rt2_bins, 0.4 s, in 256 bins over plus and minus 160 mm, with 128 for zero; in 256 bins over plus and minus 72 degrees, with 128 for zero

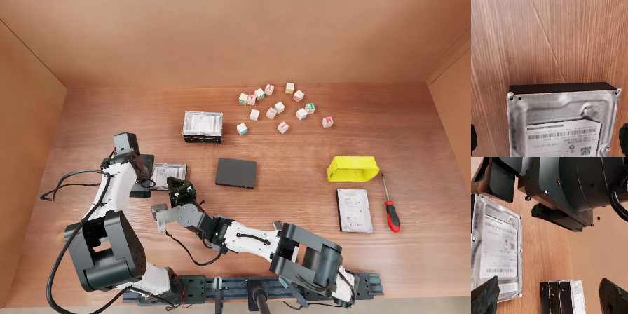R 285 251 132, 71 64 -29, 45 -10 89, 70. L 340 360 63, 17 13 -98, 98 -3 17, 90. Camera 74 56 881, 38 0 -92, -1 -100 0

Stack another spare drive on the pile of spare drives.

0 127 133 135 129 126 128 60 128 128 129 128 127 128 0
